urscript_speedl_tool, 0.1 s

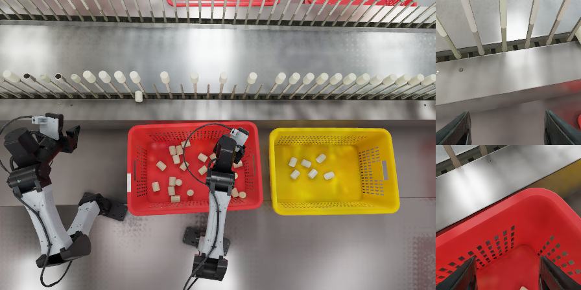R 117 964 190, 31 67 67, 89 5 -46, 47. L -455 890 209, 12 65 75, 99 -1 -15, 56. Camera 1081, 6 98 17, 100 -6 0

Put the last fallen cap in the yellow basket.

speedl(in_tool([-0.024, -0.148, -0.011, 0.15, 0.07, -0.15]), a=5) # right
rq_move(134) # right
speedl(in_tool([0.000, 0.000, 0.000, 0.00, 0.00, 0.00]), a=5) # left
rq_move(109) # left
